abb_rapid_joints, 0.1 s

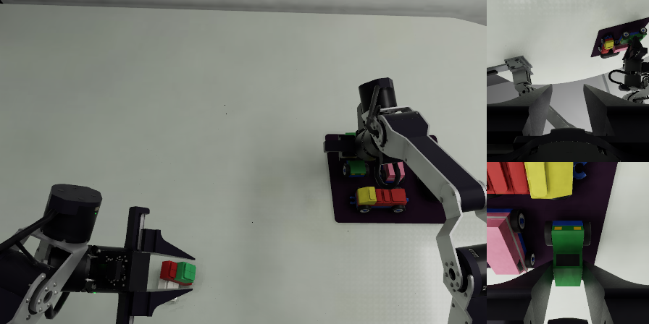R joints 11 125 92 -36 2 7, 487 -201 57, 36 3 -93, -7 100 1, 31. L joints -20 57 53 -53 43 64, 174 101 241, 14 -78 -61, 97 -1 23, 39. Camera 23 16 885, 46 2 -89, 5 -100 1
T_ROB_R: MoveAbsJ [10.9,124.9,92.3,-36.1,2.4,7.3], vmax, fine, tool0;
T_ROB_R: g_MoveTo 31.0;
T_ROB_L: MoveAbsJ [-19.9,57.2,53.1,-52.7,43.4,63.6], vmax, fine, tool0;
T_ROB_L: g_MoveTo 39.0;

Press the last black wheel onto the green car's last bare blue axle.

T_ROB_R: MoveAbsJ [10.8,125.1,91.7,-35.9,2.7,7.5], vmax, fine, tool0;
T_ROB_R: g_MoveTo 16.7;
T_ROB_L: g_MoveTo 39.4;
